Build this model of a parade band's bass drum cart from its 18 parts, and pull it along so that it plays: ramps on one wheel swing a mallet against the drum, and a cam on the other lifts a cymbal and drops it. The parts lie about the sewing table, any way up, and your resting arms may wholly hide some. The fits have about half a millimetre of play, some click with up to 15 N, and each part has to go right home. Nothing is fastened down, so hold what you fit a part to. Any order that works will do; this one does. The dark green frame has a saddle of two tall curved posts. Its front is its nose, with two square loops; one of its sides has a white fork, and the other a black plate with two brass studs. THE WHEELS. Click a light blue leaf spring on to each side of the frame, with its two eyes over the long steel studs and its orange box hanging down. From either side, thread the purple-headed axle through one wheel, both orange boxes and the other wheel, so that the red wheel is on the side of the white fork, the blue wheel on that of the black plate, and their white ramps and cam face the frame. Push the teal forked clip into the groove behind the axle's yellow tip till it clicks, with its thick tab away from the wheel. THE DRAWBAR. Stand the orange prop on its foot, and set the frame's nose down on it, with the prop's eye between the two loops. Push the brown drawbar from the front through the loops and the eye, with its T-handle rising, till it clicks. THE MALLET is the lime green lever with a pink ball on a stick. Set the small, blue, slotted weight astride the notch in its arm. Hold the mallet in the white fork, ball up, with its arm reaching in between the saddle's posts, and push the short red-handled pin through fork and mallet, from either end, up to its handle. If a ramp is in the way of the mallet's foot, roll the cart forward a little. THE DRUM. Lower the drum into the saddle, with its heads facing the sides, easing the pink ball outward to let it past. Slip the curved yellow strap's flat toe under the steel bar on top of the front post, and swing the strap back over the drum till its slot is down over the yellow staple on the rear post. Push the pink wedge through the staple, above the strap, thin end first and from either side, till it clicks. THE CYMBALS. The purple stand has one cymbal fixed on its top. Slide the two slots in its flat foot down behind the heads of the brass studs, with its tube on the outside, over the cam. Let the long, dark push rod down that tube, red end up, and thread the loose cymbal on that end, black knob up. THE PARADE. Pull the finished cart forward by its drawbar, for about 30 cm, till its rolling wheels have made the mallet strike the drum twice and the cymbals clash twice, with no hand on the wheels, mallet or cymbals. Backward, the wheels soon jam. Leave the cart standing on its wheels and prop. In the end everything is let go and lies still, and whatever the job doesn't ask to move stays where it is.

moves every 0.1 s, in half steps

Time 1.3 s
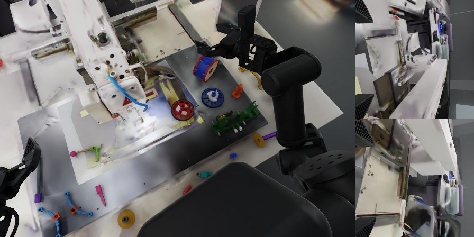C567 R525631389435531569573500569108e594646277 L393625290479526594598501522108e443648172

R509506487501496489460
R519512472503492481460
R536524444504482462460
R550536422504476445460
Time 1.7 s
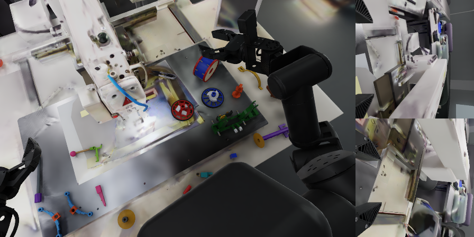C567 R528633383435539565567490573072e602643276 L393625290479526594598501522108e443648172

R560538414502470436475
R560542410498468434485
R563540413497466433494
R559540413492464433500
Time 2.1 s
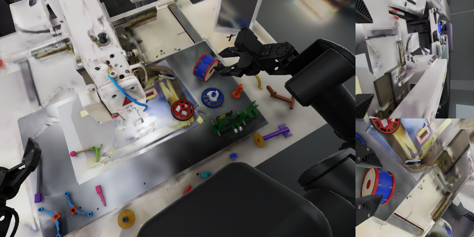C567 R541642363448570548533465587047e627619279 L393625290479526594598501522108e443648172

R559538418487466434500
R559536418484466435500
R557534421484466435500
R555534420481466436500
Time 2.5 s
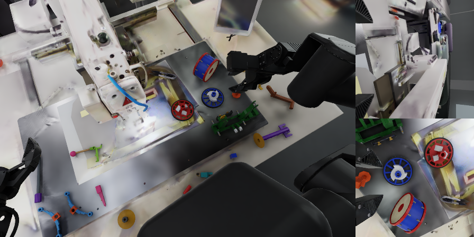C567 R553649347476593529495469595047e634592287 L393625290479526594598501522108e443648172

R554534422480466435500
R553534424477468436500
R548534433479472442500
R544534442482476448500
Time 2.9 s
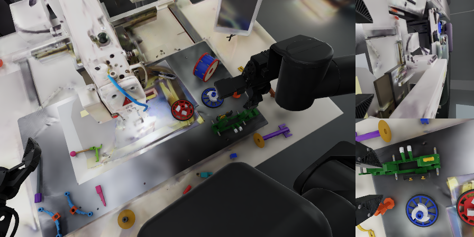C567 R562654334509599514469489594047e626570298 L393625290479526594598501522108e443648172

R531528462488484467500
R518522478494490481500
R509512491497496492500
R503506495
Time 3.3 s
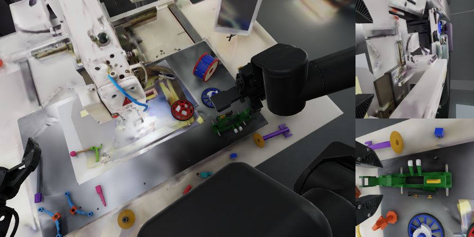C567 R566659329524597510461500592047e618563303 L393625290479526594598501522108e443648172

hold
hold
hold
hold
R502508501500500500487
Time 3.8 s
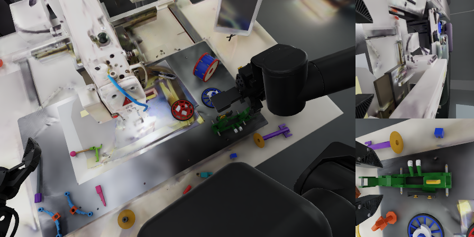C567 R566659329524597510461500592047e618563303 L393625290479526594598501522108e443648172

R504514500500500500488
R509532500499500502491
R513544500
R517552498
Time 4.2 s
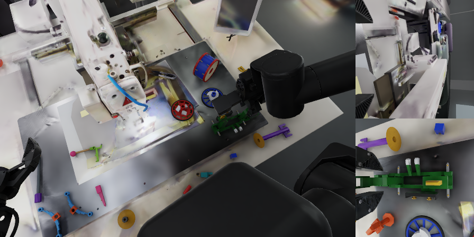C567 R567664329523597511460499592036e619566303 L393625290479526594598501522108e443648172

R517554498
R515552497
R514546498
R512538499
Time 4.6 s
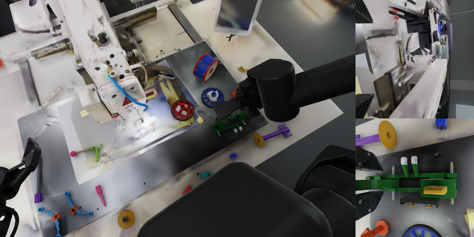C567 R570675329523597510460500592036e619571304 L393625290479526594598501522108e443648172

R511534501
R506524501
R504518500
R502508501
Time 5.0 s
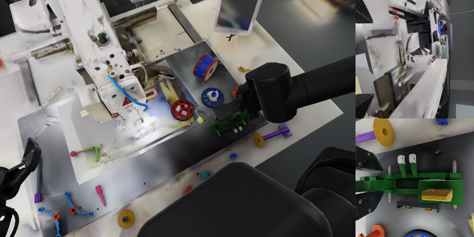C567 R571679330523597510460500592036e619572305 L393625290479526594598501522108e443648172

Re496492503
R500500500497502501465e497490501
R500498504500500500465
R500498504500500500475
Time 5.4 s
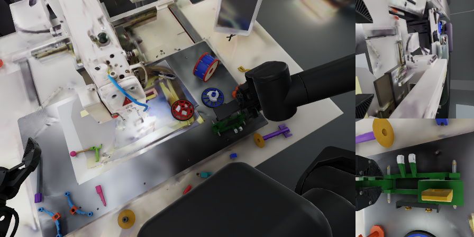C567 R571679329523597509461501592016e618571305 L393625290479526594598501522108e443648172

R502500501500500500485
R500500500500500500485
R500500500500500500485
hold
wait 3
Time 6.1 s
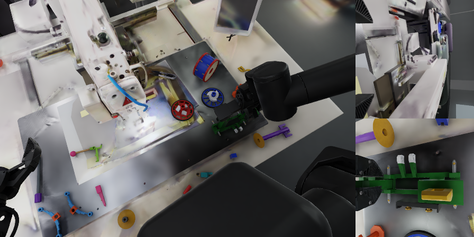C567 R571679329523597509461501592016e618571305 L393625290479526594598501522108e443647171

L505512487490506502460
L508524475482510504460
L513546448464518508460
L523566429451528508461
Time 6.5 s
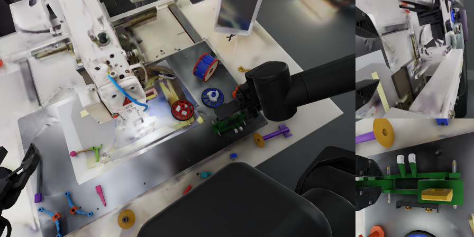C567 R571679329523597509461501592016e618571305 L396632283488542590599507510068e436640165

L522574414442530513476
L523582408437532512486
L526584407437534512495
L524584406437534512500
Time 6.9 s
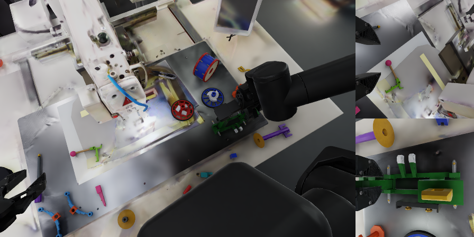C567 R571679329523597509461501592016e618571305 L402648266502576565597513481050e421617153

L527586406437534512500
L526584407437534512500
L527584408438532511500e445392528
L528584411439532509500
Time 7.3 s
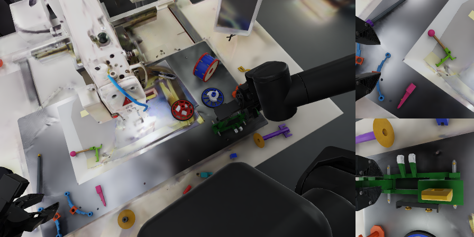C567 R571679329523597509461501592016e618571305 L406662250506595532590509457050e411597153

L523578431453526507500
L518574448466518505500
L510554472481508501500
L506536489493504501500
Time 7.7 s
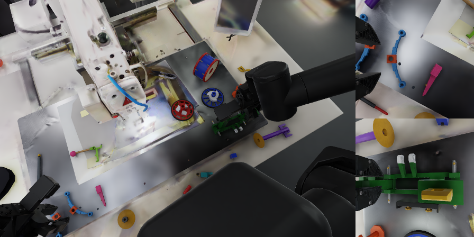C567 R571679329523597509461501592016e618571305 L409676239505600506583500444050e404587163

L500518496
L502506496
hold
hold
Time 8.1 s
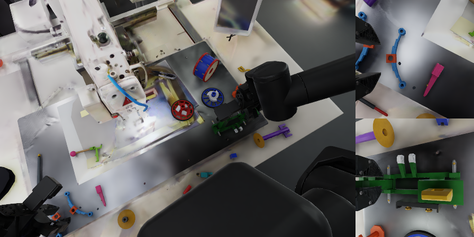C567 R571679329523597509461501592016e618571305 L410678239504600506583500444050e403586164

hold
hold
L500508500500500500487
L502514501500500500487
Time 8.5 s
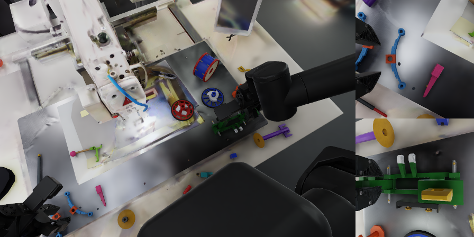C567 R571679329523597509461501592016e618571305 L409679239504600506583500444044e403586164

L504524502498500499491
L504532502
L501534498
L502534496
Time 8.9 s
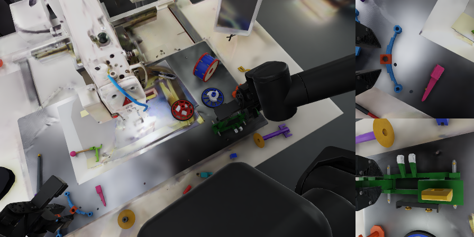C567 R571679329523597509461501592016e618571305 L410685240504600506583500444038e402584168

L504532497
L501528498
L502520496
L502516496
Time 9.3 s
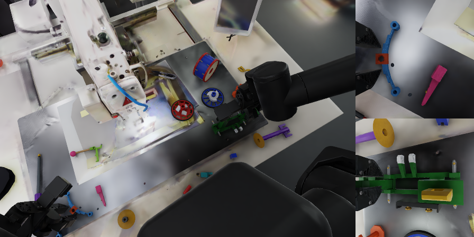C567 R571679329523597509461501592016e618571305 L410689240504600506583500444038e401583171

L501508498
L501504498
L501502498500500500462
L501500498500500500462
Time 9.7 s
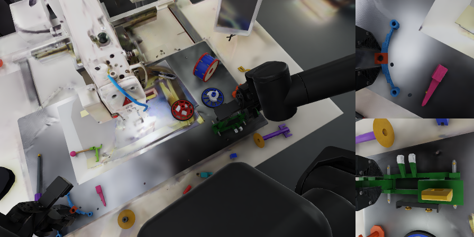C567 R571679329523597509461501592016e618571305 L410690240504600505583499444023e400582171

L500500500500500500472
L501500498500500500482
L500500500500500500482
L500500500500500500482
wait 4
R500488500 L500488500
R500478500 L500476500
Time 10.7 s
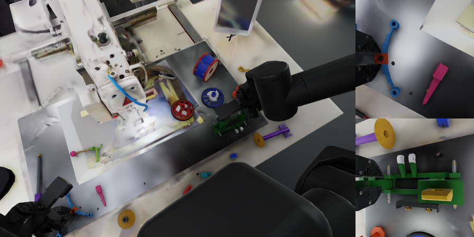C567 R572678329524597508461502592016e619571304 L411689239505600505583499444019e401582171

R481462497503496506490 L513452514500506496490
R466452491504492513490 L526434525500510491490
R429460477505480525490 L548422550502522483490
R399470468507472535490 L571422564500532478490
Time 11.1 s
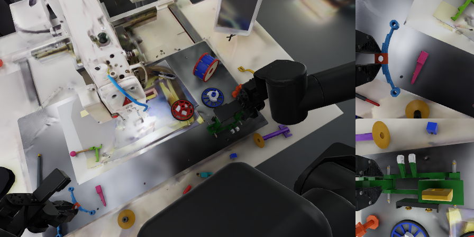C567 R562671326511599513452494587016e624571300 L420676245516599502575489435019e400579174

R382480454508466540490 L583420575499538472490
R375486451509464543490 L586422576497540471490
R373490445508462545490 L586424578499540472490
R376490444506464544490 L592426575498540470490
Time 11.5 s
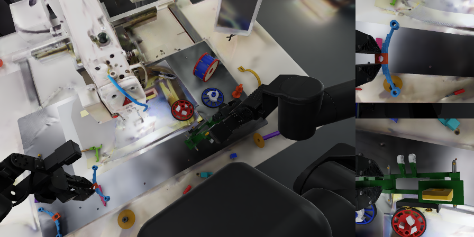C567 R536668316475595518436470571016e628576296 L439660259537592492549473417019e399567191

R377492441505464543490e490496511 L591430572497538471490
R377492445507464542490 L587434570497538471490
R383494448508464540490 L576460553499530477490
R383496444507462539490 L562486537499520484490
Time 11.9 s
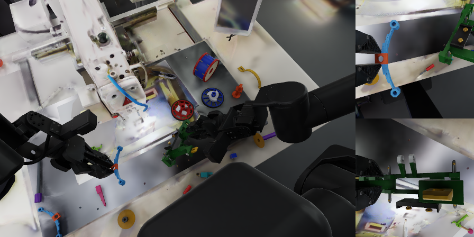C567 R512665307446583514433448553016e624574301 L454649271549585481525466409019e401562208

R383498444507462539490 L541506512497510492490
R382498445507462539490 L524514501
R386498443507464538490 L510512498
R391498446507466535490 L505504498
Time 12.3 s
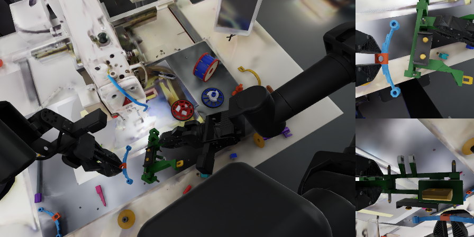C567 R485663295420560498442424530016e605574314 L459651272552583478519464409019e402563213

R418500458504474527490
R444500473501482519490
R473500486500492509490
R491498495
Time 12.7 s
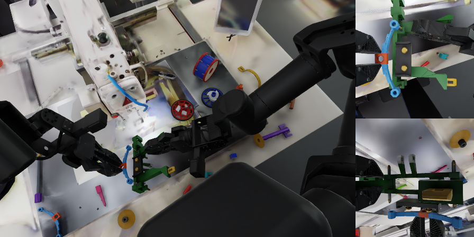C567 R476663290415551490448418523016e595577318 L460651272551583478519464409019e402563213

R497498501
R496496498
R496496498
R498496499
R498496499
hold
L500504504501504498490
L501508507499506497490
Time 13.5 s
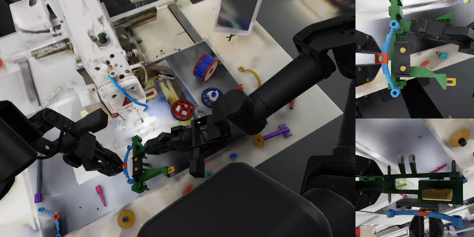C567 R475663290415551490448418523016e595577318 L460652272552582477518464409019e402563214

L500508504
L500506500
L503508499
L504512497
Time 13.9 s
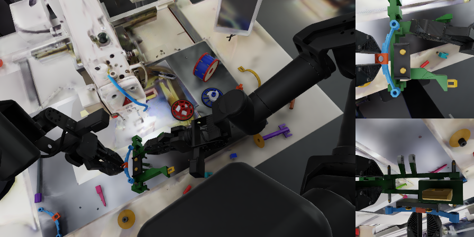C567 R475663290415551490448418523016e595577318 L460653273552582476517463409019e402564215

L506512497
L506512497
L506512497
L507512495
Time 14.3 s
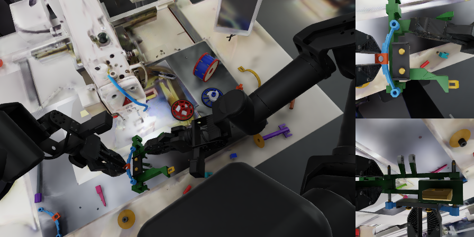C567 R475663290415551490448418523016e595577318 L462655272552582476517463409019e402565216

L507514495
L509514496
L507514495
L506510497
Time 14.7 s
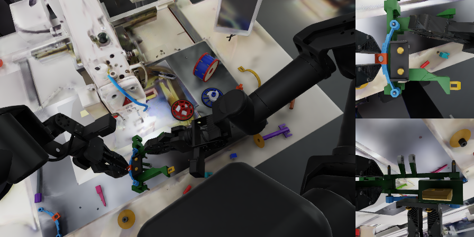C567 R475663290415551490448418523016e595577318 L463657271552582477517463408019e402566216

L506510497
L504508497
L501504498
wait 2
L501502498500500500514
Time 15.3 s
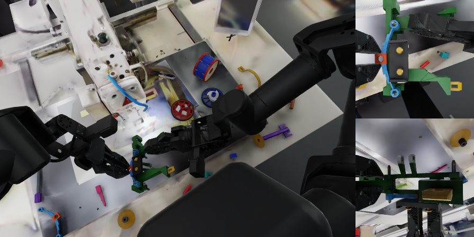C567 R475663290415551490448418523016e595577318 L464658271552582476517463408019e402566217

L501502498500500500512
L501502498500500500510
R501504503
R501504503
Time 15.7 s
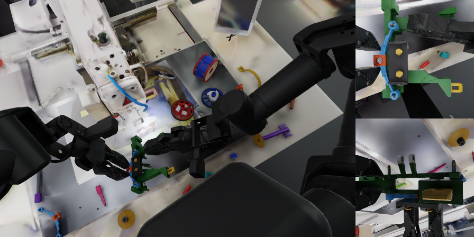C567 R475662290414551490448418523016e595577318 L464659271552582476517463408029e402566217

R503504504
R503504504
R501504503 L494490503
L487480507
L470468509501498503500
L459458510503496504500
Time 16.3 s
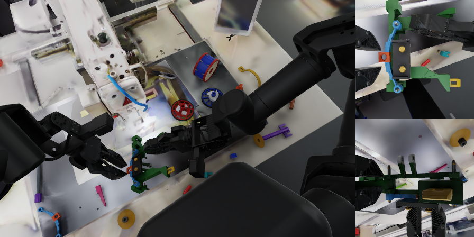C567 R475663290414551490448418523016e595577318 L461654271551582476517463409029e402565214

L435476495504490513500
L417498477504484522500
L405520453503478529520
L397532442503474533520
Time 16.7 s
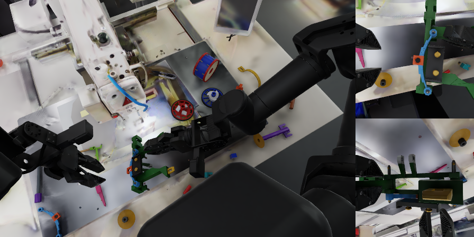C567 R475663290415551490448418523016e594577318 L443656265539591484534470411038e400563202

L395538434503472533515
L395538437503474533506
L395540437503474533500
L398540436504474536500
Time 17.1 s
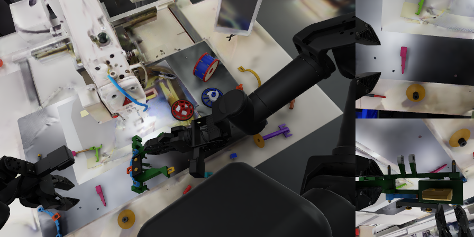C567 R475663290415551490448418523016e594577318 L420664252516598491557484419048e399568185

L403540436503474533500
L406540438502474530500
L429544454502480522500
L452548466502486514500
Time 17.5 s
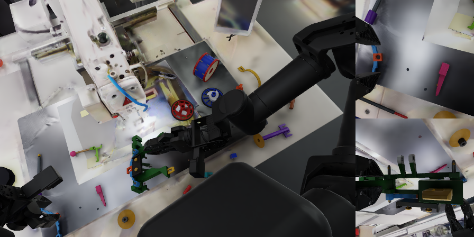C567 R475663290415551490448418523016e594577318 L403673242498600495570498429048e400576174

L474540480501494507500
L491532486
L497516496e498494508
L499504497e498492508
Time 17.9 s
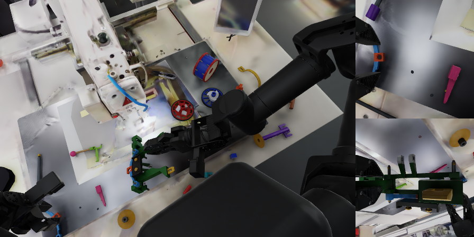C567 R475663290415551490448418523016e594577318 L401678239496600495571499430048e400578173

L496496503
L496498503
hold
hold
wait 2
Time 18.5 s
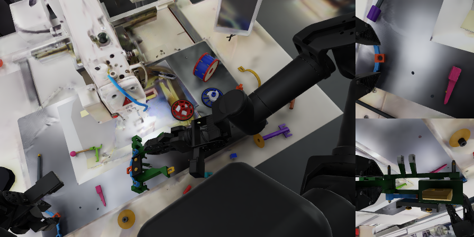C567 R475663290415551490448418523016e594577318 L401678240496600495571499430048e400577174

L500508500499498502488
L500518500499498502488
L499532497499500502491
L500542496
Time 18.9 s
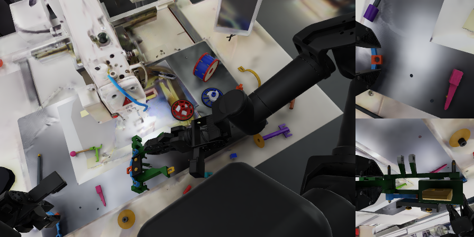C567 R475663290415551490448418523016e594577318 L400682240494600495572501430038e399576176

L503542495
L501540494
L500528496
L500520496
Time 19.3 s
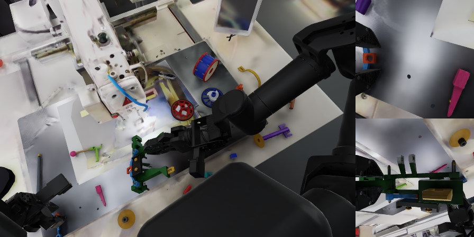C567 R475663290415551490448418523016e594577318 L400689239495600494572500430038e399577179

L500510500
hold
L500500500500500500462
L500500500500500500462
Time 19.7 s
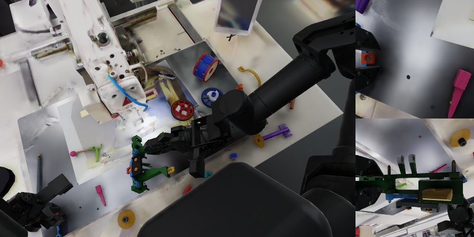C567 R475663290415551490448418523016e595577318 L400690239495600494572500430023e398577180

L501500498500500500472
L500500500500500500482
L500500500500500500482
L500500500500500500482
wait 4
R502496501493504505490 L500488500
R504492505486508513490 L500476500
